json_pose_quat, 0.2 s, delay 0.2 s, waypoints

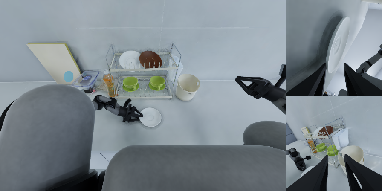R 433 -368 286, 71 70 6, 69 -67 -28, 30. L 395 83 33, -5 -90 -43, 13 -43 89, 33. Base. Camera 63 61 563, 70 1 -72, 0 -100 0
{"right": {"position": [0.433, -0.368, 0.286], "rotation": [0.368, -0.665, -0.171, -0.627], "gripper": 0.030}, "left": {"position": [0.395, 0.083, 0.033], "rotation": [0.530, 0.845, 0.041, -0.057], "gripper": 0.033}, "base": [0.000, 0.000, 0.000]}

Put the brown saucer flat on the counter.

{"left": {"position": [0.391, 0.104, 0.083], "rotation": [0.527, 0.847, 0.041, -0.059], "gripper": 0.035}}
